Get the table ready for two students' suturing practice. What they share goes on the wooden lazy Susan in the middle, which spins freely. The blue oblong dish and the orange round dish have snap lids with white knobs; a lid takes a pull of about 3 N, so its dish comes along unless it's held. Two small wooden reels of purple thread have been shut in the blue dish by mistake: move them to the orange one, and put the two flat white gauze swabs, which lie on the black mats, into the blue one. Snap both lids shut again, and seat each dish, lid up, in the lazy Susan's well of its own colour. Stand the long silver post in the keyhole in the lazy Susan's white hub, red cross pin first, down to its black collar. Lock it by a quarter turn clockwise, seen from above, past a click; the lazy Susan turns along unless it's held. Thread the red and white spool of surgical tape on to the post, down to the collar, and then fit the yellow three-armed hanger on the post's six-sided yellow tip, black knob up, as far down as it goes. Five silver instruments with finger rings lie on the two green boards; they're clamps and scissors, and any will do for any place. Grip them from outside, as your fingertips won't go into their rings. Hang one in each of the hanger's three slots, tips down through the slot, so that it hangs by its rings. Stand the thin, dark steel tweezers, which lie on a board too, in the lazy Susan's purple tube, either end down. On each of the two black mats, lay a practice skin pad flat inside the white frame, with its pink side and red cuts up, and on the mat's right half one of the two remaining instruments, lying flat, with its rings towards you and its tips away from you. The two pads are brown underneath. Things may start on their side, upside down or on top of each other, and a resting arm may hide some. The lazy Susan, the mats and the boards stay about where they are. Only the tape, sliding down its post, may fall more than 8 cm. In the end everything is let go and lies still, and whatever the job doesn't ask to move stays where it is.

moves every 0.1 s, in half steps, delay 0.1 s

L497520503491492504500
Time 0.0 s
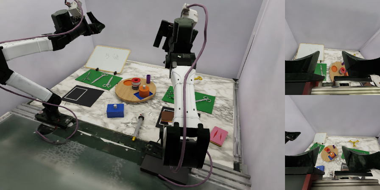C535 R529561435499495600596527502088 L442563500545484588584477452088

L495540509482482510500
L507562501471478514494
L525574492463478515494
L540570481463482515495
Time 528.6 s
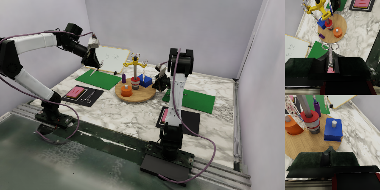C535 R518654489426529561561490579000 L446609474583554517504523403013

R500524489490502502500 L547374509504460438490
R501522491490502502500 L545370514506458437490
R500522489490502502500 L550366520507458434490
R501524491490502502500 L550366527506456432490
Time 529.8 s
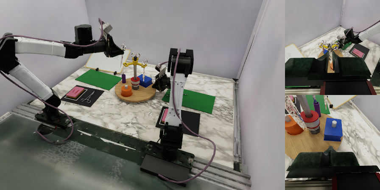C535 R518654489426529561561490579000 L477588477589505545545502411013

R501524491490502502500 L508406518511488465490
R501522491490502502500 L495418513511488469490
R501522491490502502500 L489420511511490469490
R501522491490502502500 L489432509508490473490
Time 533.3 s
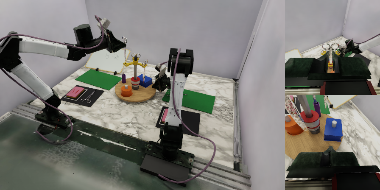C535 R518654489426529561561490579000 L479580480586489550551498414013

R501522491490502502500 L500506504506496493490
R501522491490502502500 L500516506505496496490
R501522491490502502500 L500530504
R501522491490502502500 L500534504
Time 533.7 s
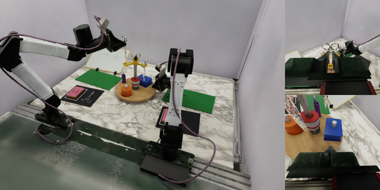C535 R518654489426529561561490579000 L479579480585485550551499414013

R501522491490502502500 L497532503
R501522491490502502500 L497528503
R501522491490502502500 L497526503
R501522491490502502500 L497530503
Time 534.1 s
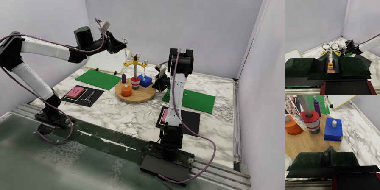C535 R518654489426529561561490579000 L479581480585485550551499414013

R501522491490502502500 L500536504499496503490
R501522491490502502500 L500538504
R501522491490502502500 L498536505
R501522491490502502500 L496526502
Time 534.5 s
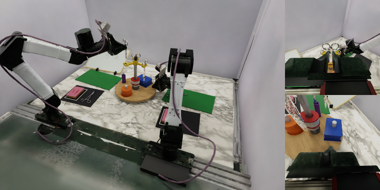C535 R518654489426529561561490579000 L480584480585486550551498414013

R501522491490502502500 L494514502
R501522491490502502500 L494512502
R501522491492502501500 L494514502
R501522491490502502500 L494514502
R501522491490502502500 L494514502
R501522491490502502500 L494514502
R501522491489502500500 L494514502
R501522491490502502500 L494514502
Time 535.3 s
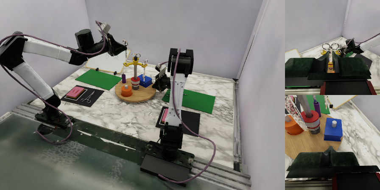C535 R518654489426529561561490579000 L480584480585486550551498414013

R501522491490502502500 L496512502
R501522491490502502500 L497504499
R501522491490502502500
R501522491490502502500 L501494497
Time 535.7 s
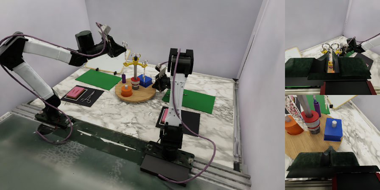C535 R518654489426529561561490579000 L479587481584488552552498415013

R501522491490502502500 L501494497
R501522491490502502500 L503496497
R501522491490502502500 L501498497
R501522491490502502500 L501498497
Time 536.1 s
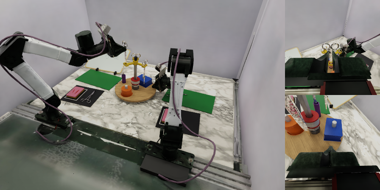C535 R518654489426529561561490579000 L479586481584487552553498415013

R501522491490502502500
R501522491490502502500
R501522491490502502500 L501494497503502497490
R501522491490502502500 L499488498506502493490
R501522491490502502500 L502500499506504493490
R501522491490502502500 L503514501505504491490
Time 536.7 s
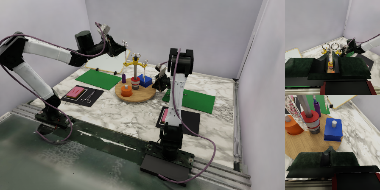C535 R518654489426529561561490579000 L479585481584485552552499415013

R501522491490502502500 L503540503504504494490
R501522491490502502500 L504562505
R501522491490502502500 L502570506498502501490
R501522491490502502500 L502558506498502501490
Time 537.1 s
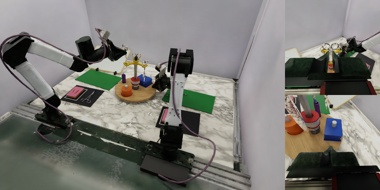C535 R518654489426529561561490579000 L479592480584483551551499414013

R501522491490502502500 L502540504500502500490
R501522491490502502500 L500522504
R501522491490502502500 L500522504500502500490
R501522491490502502500 L500524506
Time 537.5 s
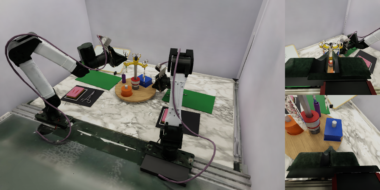C535 R518654489426529561561490579000 L479599480585484551551499414013

R501522491490502502500 L502528506497500503490
R501522491490502502500 L502532506
R501522491490502502500 L500524504
R501522491489502500500 L499520507
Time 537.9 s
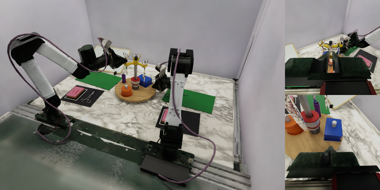C535 R518654489426529561561490579000 L479602480585485550551499414013

R501522491490502502500 L499522507497500503490
R501522491490502502500 L499516507
R501522491490502502500 L499510507
R501522491490502502500 L500506506
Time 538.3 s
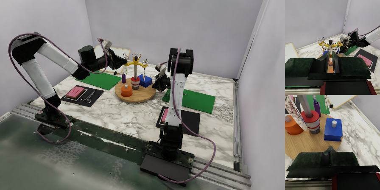C535 R518654489426529561561490579000 L479603480585485551551499414013

R501522491490502502500 L500506506
R501522491490502502500 L499506507
R501522491490502502500 L499506507
R501522491490502502500 L500506506
R501522491490502502500 L502506504
R501522491490502502500 L502504504
R501522491490502502500 L502502504
R501522491490502502500 L502498504
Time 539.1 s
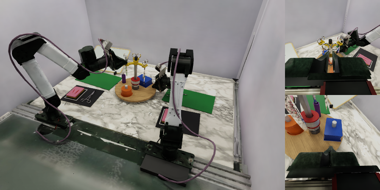C535 R518654489426529561561490579000 L479604480586487550550499414013

R501522491490502502500 L502496504
R501522491490502502500 L503494503
R501522491490502502500 L503492503
R501522491490502502500 L503492503
R501522491490502502500 L507492495501506497490
R501522491490502502500 L511492489501514497490
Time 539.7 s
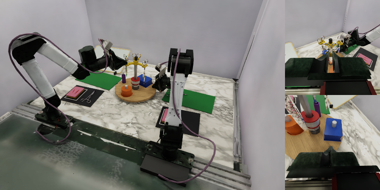C535 R518654489426529561561490579000 L479605480586488550550499414013

R501522491490502502500 L510492487503522497490
R501522491490502502500 L510490487502528495490
R501522491490502502500 L506488489502532495490
R501522491490502502500 L504484488504536494490
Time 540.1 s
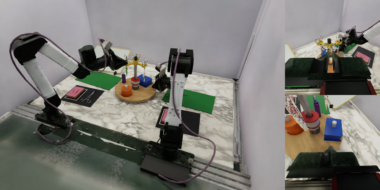C535 R518654489426529561561490579000 L480605480589488543543499410013

R501522491490502502500 L501482491504538494490
R501522491490502502500 L497484493504540494490
R501522491490502502500 L498486494503540497490
R501522491490502502500 L497488493503540497490
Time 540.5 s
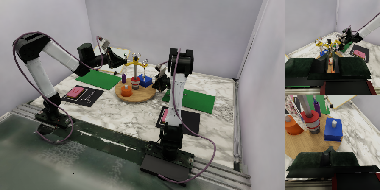C535 R518654489426529561561490579000 L479605482595488530530499405013

R501522491489502500500 L498488494503540497490
R501522491489502500500 L497490499503538497490
R501522491490502502500 L497492503503534497490
R501522491490502502500 L498492505503528497490
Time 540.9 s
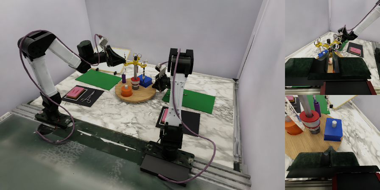C535 R518654489426529561561490579000 L478605484598487514514499401013

R501522491490502502500 L498492501503522497490
R501522491490502502500 L500492500503516497490
R501522491490502502500 L500492504502512499490
R501522491490502502500 L499494507502508499490
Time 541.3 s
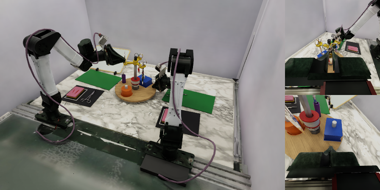C535 R518654489426529561561490579000 L477604486599487504504499400013

R501522491490502502500 L499496509
R501522491490502502500 L499502509
R501522491490502502500 L500504506
R501522491490502502500 L500506504
